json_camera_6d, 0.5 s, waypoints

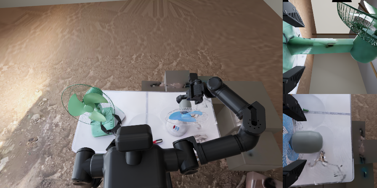R 313 64 1123, -5 39 92, 100 6 3, 108. L -289 189 1299, -68 -65 34, 73 -57 37, 108. Camera 1304, -2 -56 -83
{"right": {"position": [0.313, 0.064, 1.123], "rotation": [0.041, -0.920, 0.390, 0.998, 0.056, 0.028], "gripper": 0.108}, "left": {"position": [-0.289, 0.189, 1.299], "rotation": [0.045, -0.502, -0.864, 0.730, -0.574, 0.371], "gripper": 0.108}}

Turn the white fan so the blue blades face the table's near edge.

{"right": {"position": [0.317, 0.045, 1.089], "rotation": [0.042, -0.925, 0.378, 0.998, 0.054, 0.019], "gripper": 0.108}, "left": {"position": [-0.289, 0.189, 1.299], "rotation": [0.046, -0.501, -0.864, 0.730, -0.573, 0.371], "gripper": 0.108}}
